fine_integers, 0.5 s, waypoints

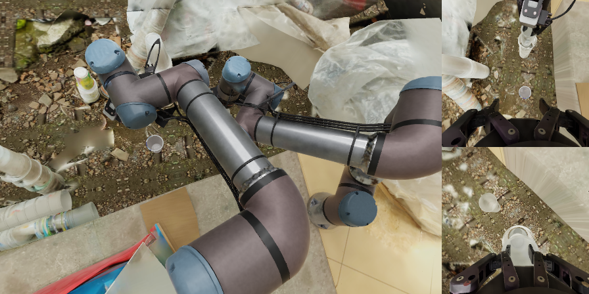R 510 109 237, 0 1 -100, -69 72 0, 42. L 549 385 352, 3 -15 -99, -100 -3 -3, 87. Camera 173 378 1125, 21 -24 -95, -33 -93 16
51005,10856,23707,-11695,29094,73,4243,54876,38471,35213,21882,-21217,1954,8685

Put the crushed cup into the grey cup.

50896,10846,15290,-11663,29108,73,8245,54875,38471,35212,21874,-21227,1969,8729
